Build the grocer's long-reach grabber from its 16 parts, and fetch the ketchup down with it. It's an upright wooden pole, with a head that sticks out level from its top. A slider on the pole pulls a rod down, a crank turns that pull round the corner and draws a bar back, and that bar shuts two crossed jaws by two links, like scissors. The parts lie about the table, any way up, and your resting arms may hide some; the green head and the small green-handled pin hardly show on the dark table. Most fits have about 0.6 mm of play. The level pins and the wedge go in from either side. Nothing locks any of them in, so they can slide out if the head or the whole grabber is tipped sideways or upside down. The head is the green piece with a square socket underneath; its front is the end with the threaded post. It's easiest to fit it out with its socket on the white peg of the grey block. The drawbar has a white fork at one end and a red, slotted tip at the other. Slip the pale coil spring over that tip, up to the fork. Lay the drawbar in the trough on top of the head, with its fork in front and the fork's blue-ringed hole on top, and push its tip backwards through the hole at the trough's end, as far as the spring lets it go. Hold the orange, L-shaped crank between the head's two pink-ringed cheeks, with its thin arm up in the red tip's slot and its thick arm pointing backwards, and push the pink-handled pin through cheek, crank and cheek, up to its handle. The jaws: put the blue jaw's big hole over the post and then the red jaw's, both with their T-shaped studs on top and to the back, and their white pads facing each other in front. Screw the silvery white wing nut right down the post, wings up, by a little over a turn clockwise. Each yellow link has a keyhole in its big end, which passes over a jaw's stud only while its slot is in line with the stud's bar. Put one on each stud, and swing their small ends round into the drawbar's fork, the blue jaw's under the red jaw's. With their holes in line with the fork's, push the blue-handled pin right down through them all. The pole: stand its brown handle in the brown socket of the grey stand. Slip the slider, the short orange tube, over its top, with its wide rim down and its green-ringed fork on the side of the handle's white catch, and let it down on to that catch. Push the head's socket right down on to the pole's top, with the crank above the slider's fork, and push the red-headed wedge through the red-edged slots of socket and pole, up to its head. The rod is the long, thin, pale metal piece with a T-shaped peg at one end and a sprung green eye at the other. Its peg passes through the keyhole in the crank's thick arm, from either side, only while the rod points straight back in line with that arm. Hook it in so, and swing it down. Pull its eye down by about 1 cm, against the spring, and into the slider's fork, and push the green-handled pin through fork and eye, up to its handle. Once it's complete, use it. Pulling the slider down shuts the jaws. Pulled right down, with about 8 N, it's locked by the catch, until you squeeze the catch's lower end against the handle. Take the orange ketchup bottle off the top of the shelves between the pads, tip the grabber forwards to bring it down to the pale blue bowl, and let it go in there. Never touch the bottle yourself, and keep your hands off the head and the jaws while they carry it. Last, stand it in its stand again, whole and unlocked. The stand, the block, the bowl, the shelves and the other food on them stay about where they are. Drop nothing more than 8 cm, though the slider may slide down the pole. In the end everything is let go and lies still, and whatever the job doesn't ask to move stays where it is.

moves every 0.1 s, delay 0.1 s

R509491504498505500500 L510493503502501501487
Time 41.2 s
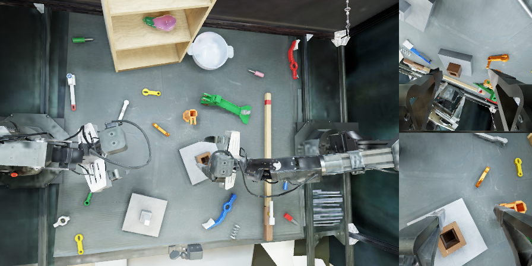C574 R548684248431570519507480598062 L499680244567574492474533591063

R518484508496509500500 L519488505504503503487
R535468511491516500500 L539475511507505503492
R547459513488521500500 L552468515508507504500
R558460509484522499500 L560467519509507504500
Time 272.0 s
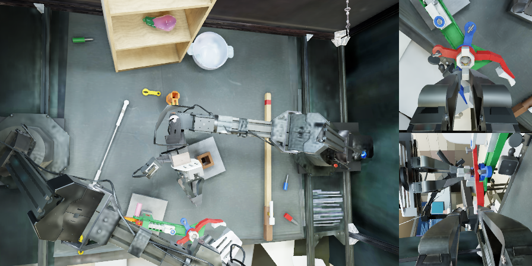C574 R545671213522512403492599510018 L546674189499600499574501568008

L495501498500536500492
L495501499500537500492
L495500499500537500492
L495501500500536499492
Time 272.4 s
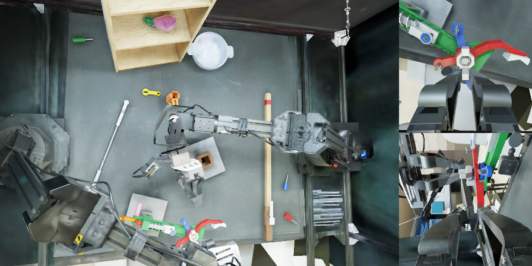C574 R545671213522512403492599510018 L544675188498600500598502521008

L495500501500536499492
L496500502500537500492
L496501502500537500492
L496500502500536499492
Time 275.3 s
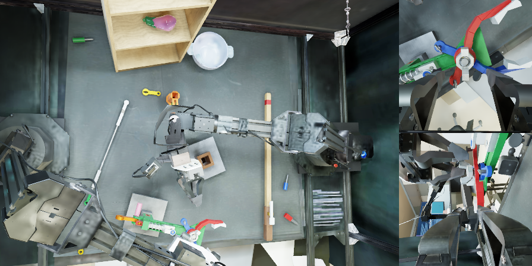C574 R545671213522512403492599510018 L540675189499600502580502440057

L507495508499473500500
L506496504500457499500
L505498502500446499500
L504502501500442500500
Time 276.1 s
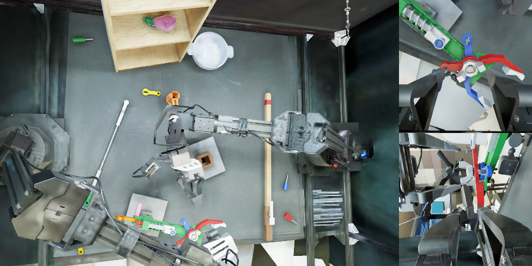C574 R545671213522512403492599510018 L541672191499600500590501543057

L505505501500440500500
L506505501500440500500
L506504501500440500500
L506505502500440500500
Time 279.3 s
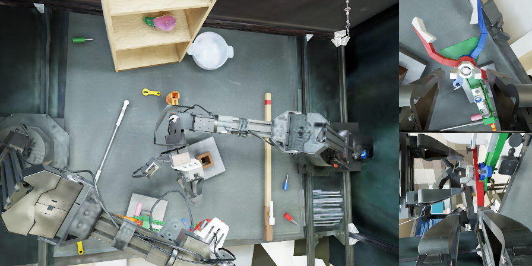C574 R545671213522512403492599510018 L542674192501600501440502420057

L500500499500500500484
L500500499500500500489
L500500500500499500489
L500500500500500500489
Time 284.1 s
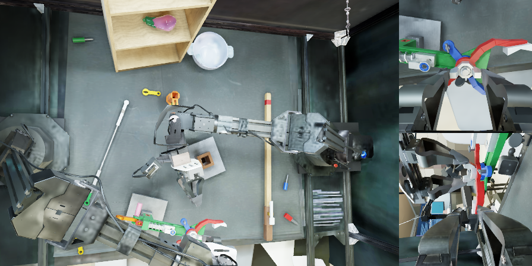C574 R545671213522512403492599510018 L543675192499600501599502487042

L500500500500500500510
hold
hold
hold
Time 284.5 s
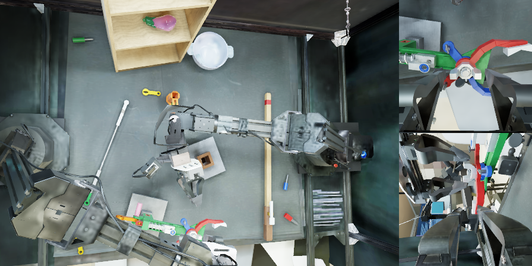C574 R545671213522512403492599510018 L543676192499600501599502487053

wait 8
R494508500506504501500 L500496500
R488515498512509502500 L500492500
R480527502523516505500 L500482499
R475534506530520508500 L501472498499499499500
R474537517535521512500 L497470491498490498481
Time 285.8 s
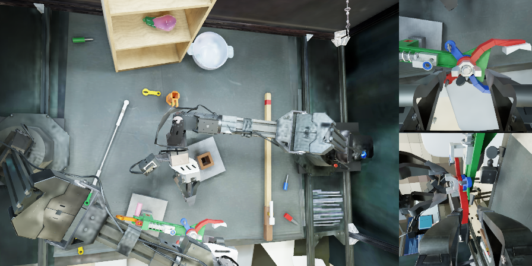C574 R540679213509530405491595529018 L542672192498600501599502487053

R475536524537520514500 L493473486497481498481
R477529534537518516500 L485481475495470497488
R478525540537517518500 L479487468493463496500
R481517546538514521500 L475489465491459496500
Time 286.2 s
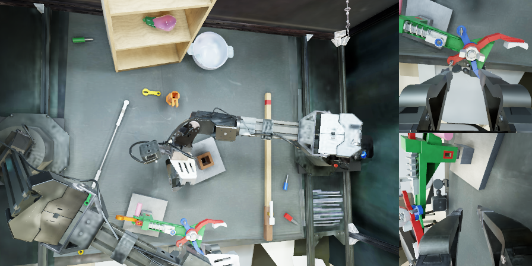C574 R530691224478566428489572569018 L540665187501600498599499516035

R482510549538512522500 L472491466490458497500
R485501550538509524500 L470493468489457499500
R487495548537506525500 L471494470489458500500
R489488540536503526500 L469496472489458502500
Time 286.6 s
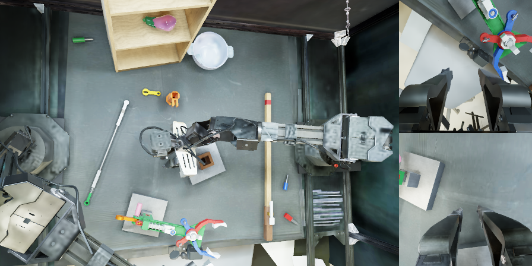C574 R525695240452579462488537592018 L532663176507599490580500561034

R491484534536500527500 L467499473489458504500
R495481518534494529500 L464503475490458506500
R498478506533490530500 L462505477490458507500
R503480488527488528500 L460510482492458509500
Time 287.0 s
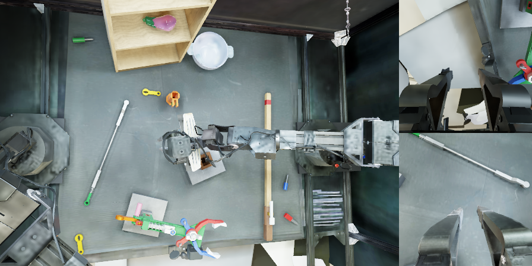C574 R521688254424565497482484597018 L519663164511598481528515595034

R505488483516490519500 L474507489495474505500
R508490470517483520500 L473510492496474506500
R516491454517477522500 L467515493497466509500
R523492440515474523500 L459521494498460512500
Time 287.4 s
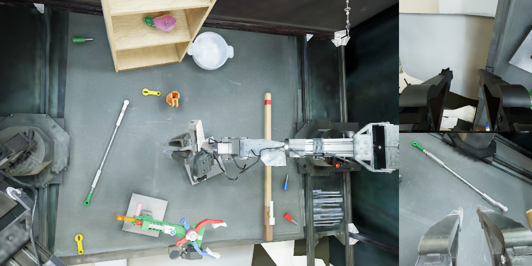C574 R523683249409542498478457587018 L508666159511597478485523596034

R531495433509472520500 L453526498499459512500
R536497432505472518500 L453529503501459512500
R540498438502474515500 L453533511504459511500
R542499441500475512500 L452536515505458511500
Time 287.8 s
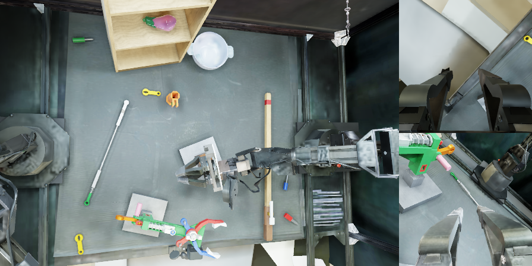C574 R533680229406520473466440572018 L491674158507598481434519573034

R537500452498480508500 L453537521507458510500
R531501462498484505500 L453539526508458510500
R520504477498490502500 L455539530509459508500
R510504487498495500500 L456539534510459506500
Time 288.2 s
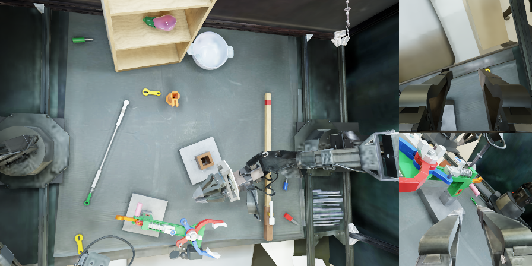C574 R544678215412510454459435564018 L474685164502599490404505526034

R506506492498497499500 L465533532509467504500
R504507493498498498500 L473527528508474503500
R504508494498498498500 L486517518505486502500
R504508494499498498500 L494510510503495501500
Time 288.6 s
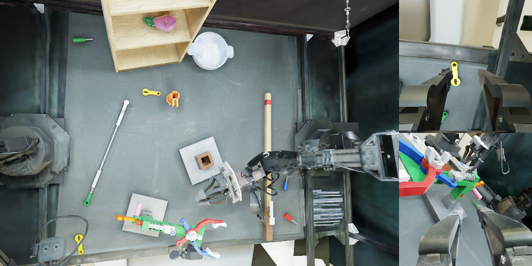C574 R545677214413509452459435564018 L462694172499600497401499487034

R504507494499498498500 L497507506
R504509494499498497500 L498506505503499501500
R504509494499498497500 L498506505503499501500
R504508494499498498500 L498506505
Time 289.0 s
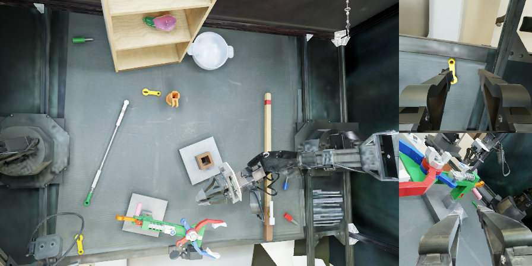C574 R545678214413509452459435564018 L461695173499600497401499484034

R504507494498498498500 L498506504
R504507494498498498500 L499506504
R504508494499498498500 L498506504
R504507494499498498500 L499506504
R504508494498498498500 L499506504
R504508494499498498500 L499506504
R504507494499498498500 L499506504
R504509494499498498500 L498506504
R504509494499498498500 L499506504
R504508494499498498500 L499505503
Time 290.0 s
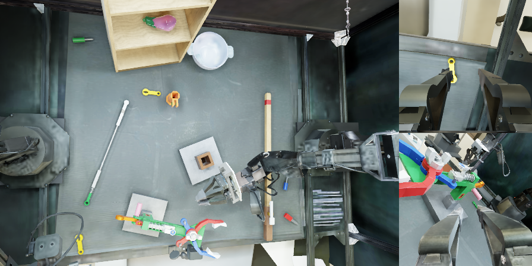C574 R545677214413508452459435564018 L461695173499600498401499484034

R504509494499498497500 L499505503
R504508494499498498500 L499505503
R504509494499498498500 L499505503
R504508494499498498500 L499505503
R504508494499498498500 L499504503
R504508494499498498500 L500503501
R504508494499498498500 L500502501
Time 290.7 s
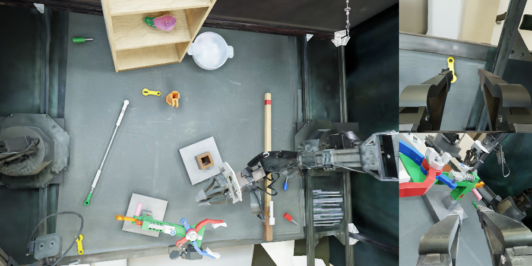C574 R545677214413508452459435564018 L461696174498600499401498484034

R504508494499498498500
R504508494499498498500
R504509494499498497500
R503508495499498498500
R502507497 L506505506
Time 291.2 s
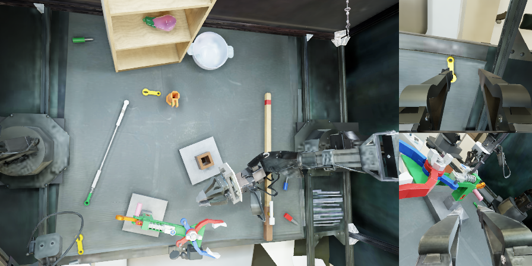C574 R546677214413508451458435564018 L461696174498600499401498484034

R502507498 L512510512
R502508498 L518519517
R501507499 L523525520
R501507499 L517528515
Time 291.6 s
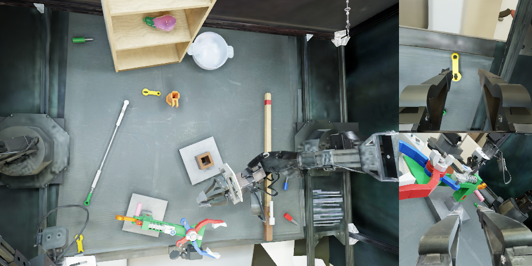C574 R546677213414508450458435563018 L464701178498600500401498485034

R501507499 L511527508
R501507499 L504523503
R502507498 L503520502
R501507499 L503514501
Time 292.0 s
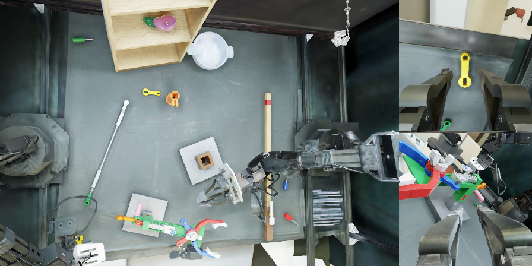C574 R546678213414508450458435563018 L467710181498600500401498484034

R501505499 L502511501
R501505499 L502506501
R501504499 L503503502
R501503499 L502501502
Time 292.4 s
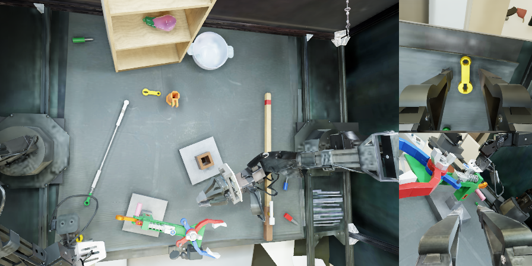C574 R546678213414509450457435563018 L467713181498600500401498484034

R501503499 L502501502
R501503499 L502501502
R501504499 L502501502
R501503499 L502501502
R500502499 L502501502
L502501502
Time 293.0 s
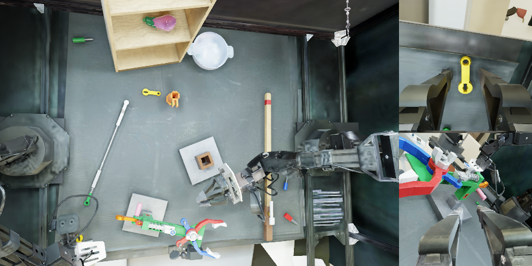C574 R546679213414509450457436563018 L467713181498600500401498484034

L502501502
L502501502
R501502499 L502501502
L502501502
L502501502
L502501502
L502501502
L502501502
L502501502
L502501502
L502501502
L502501502
L502501502
L502501502
L502501502
L502501502
L502501502
L502501502
L502501502
L502501502
L502501502
L502501502
L502501502
L502501502
L502501502
L502501502
L502501502
L502501502
L502501502
L502501502500500501465
L502501502500500501465
L503501502500499500479
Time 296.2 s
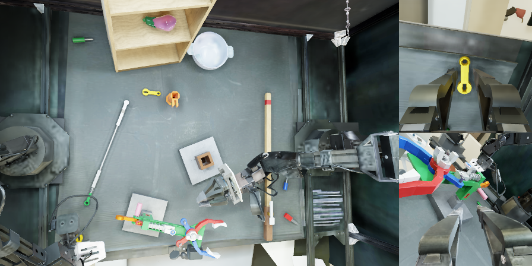C574 R546679213414509450456436563018 L467713181498600499401498484016

L503501502500499500490
L504502503500500500490
L504501502500500500490
L503501502
L504501502
L504501502
L504501502
L504501502
L504501502
L503502502
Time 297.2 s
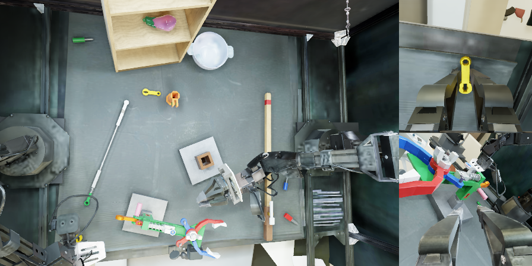C574 R546679213414509450456436563018 L467713181497600499401497485010

L503502502
L503502502
L503502502
L503502502
L503502502
L503502502
L503497502
L503493502
L505480501500500499490
L506466498499502499490
L517454487495512496490
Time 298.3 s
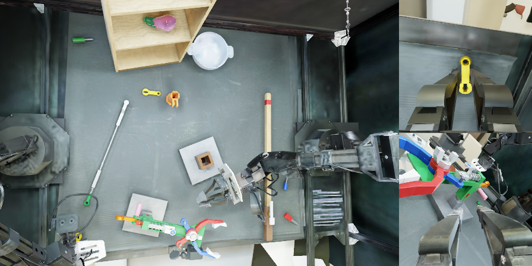C574 R546679213414509450456436563018 L467711183497600502401497485010

L526450481493522494490
L538448476491532491490
L545447475491538488490
L550445477492540486490
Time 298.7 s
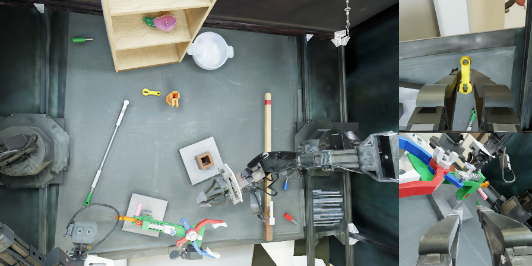C574 R546679213414509450456436563018 L475696178502600496402503517010

L550442480493540485490
L550441486495540483490
L550440490496540482490
L548444498499540482490
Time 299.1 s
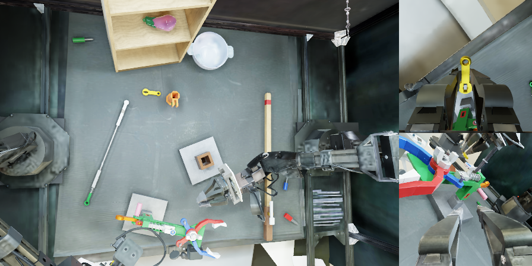C574 R546679213414509450456436563018 L492680173513598487426518565010

L548445502502540482490
L546451508505540484490
L544457512507540485490
L542466517510540488490
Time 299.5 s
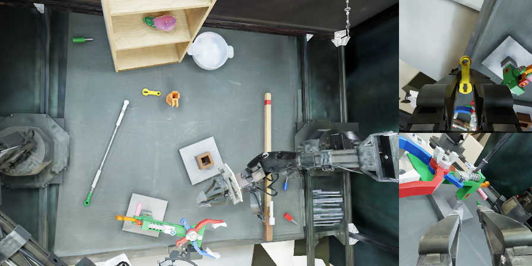C574 R546679213414509450456436563018 L505666174522596483467524592010

L540471519511540489490
L538478522512540492490
L535483524513540494490
L533491526513539497490
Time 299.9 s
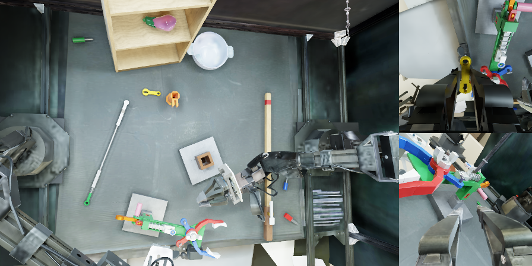C574 R546679213414509450456436563018 L519659183522597487528506596010

L531495527512539499490
L529498528511540502490
L528500528510540504490
L526502529508540506490
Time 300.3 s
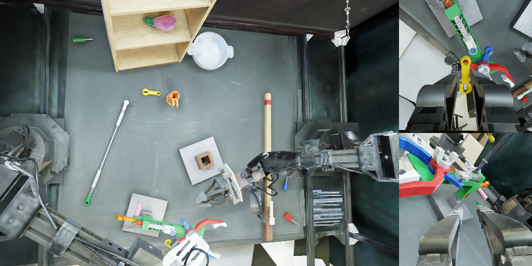C574 R546679213414509450456436563018 L527661192515599494569494572010

L525502530507541506490
L522504527504537506490
L519505524502532505490
L513510514500520503490
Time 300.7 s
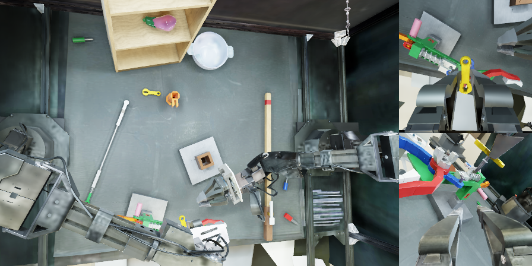C574 R546679213414509450456436563018 L534665203502600500596498527010

L509514507499510500490
L505512501498504499490
L502512500
L501505500
